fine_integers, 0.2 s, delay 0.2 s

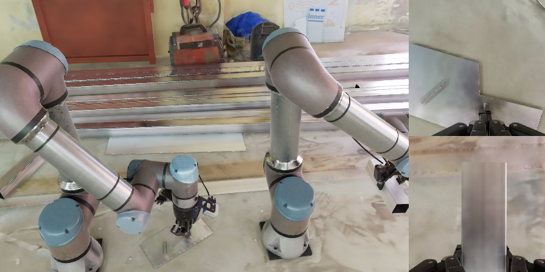R 98 -712 102, 0 1 -100, -8 -100 -1, 52. L 47 -13 24, 0 0 -100, 74 -67 0, 3. Camera -624 13 1000, 76 -9 -64, -12 -99 0
9761,-71178,10219,-31329,1217,-27,5158,4733,-1328,2424,-28715,-12720,-48,273

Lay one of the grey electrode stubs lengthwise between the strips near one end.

9777,-71168,10201,-31330,1235,-28,1098,4724,-1394,3752,-28720,-12722,-43,7
